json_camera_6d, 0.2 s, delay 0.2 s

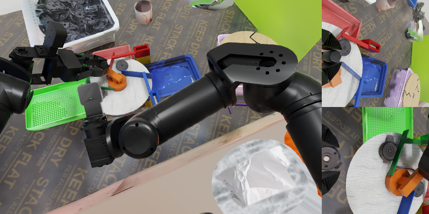R -159 53 674, -14 -8 99, 96 -25 12, 41. L -184 -135 700, 69 -14 71, 53 76 -37, 21. Camera 705, 0 -44 -90
{"right": {"position": [-0.159, 0.053, 0.674], "rotation": [-0.238, -0.965, -0.110, 0.960, -0.251, 0.121], "gripper": 0.041}, "left": {"position": [-0.184, -0.135, 0.700], "rotation": [0.486, -0.633, -0.603, 0.531, 0.762, -0.372], "gripper": 0.021}}

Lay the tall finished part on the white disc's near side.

{"right": {"position": [-0.130, -0.006, 0.674], "rotation": [-0.429, -0.889, -0.158, 0.861, -0.455, 0.226], "gripper": 0.000}, "left": {"position": [-0.184, -0.135, 0.700], "rotation": [0.484, -0.634, -0.602, 0.531, 0.760, -0.374], "gripper": 0.000}}
